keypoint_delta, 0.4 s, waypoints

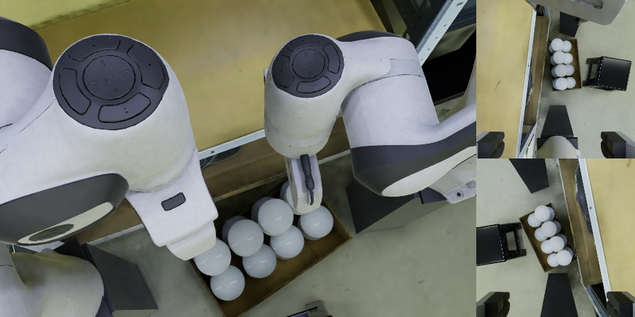R 85 709 230, 5 100 0, -15 1 99, 78. L -87 558 145, -2 100 2, 46 3 -89, 78. Camera 1409, 0 95 30, 100 0 0

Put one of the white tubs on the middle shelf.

R503574494506498497523500499 L459474467504499495498500502
